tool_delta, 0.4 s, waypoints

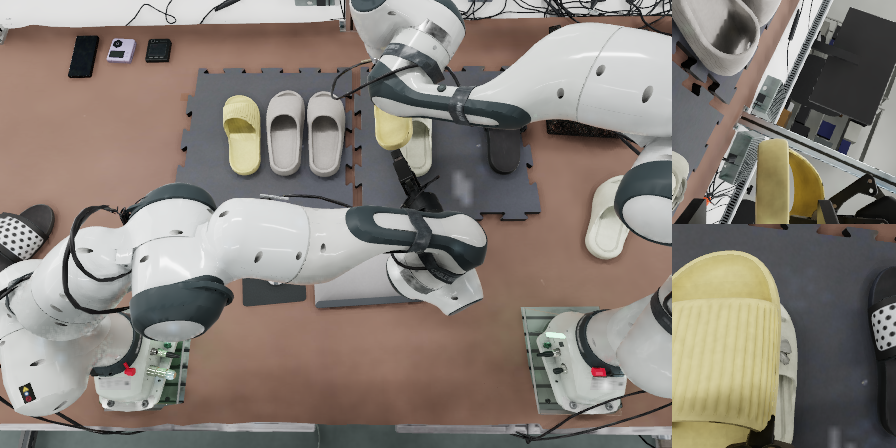R 148 777 589, 30 93 20, 95 -29 -6, 1. L 127 806 422, -26 20 95, -40 -91 9, 67. Camera 1036, -2 95 32, 100 2 0

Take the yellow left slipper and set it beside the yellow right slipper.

R500500501500500500499 L500505555503499499501
